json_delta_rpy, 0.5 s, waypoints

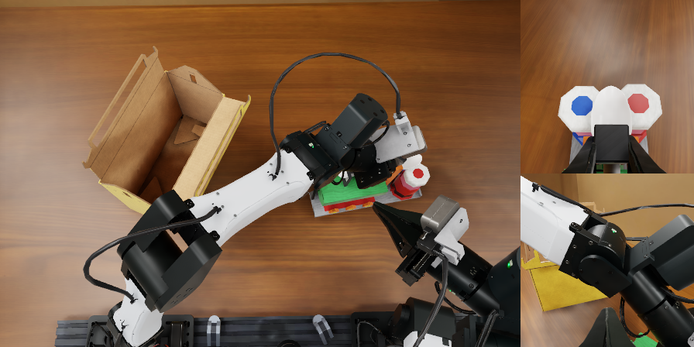R 163 -141 338, 69 70 -17, 72 -70 2, 0. L 301 -225 163, 15 -78 -61, -98 -19 0, 20. Camera 28 21 917, 31 0 -95, -1 -100 0

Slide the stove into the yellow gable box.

{"right": {"position": {"x": -0.1, "y": 0.1, "z": 0.0}, "rotation": {"roll": 0.0, "pitch": -0.1, "yaw": 0.1}}, "left": {"position": {"x": -0.4, "y": 0.9, "z": 19.9}, "rotation": {"roll": 0.1, "pitch": -0.1, "yaw": -0.3}, "grip": 0.00}}
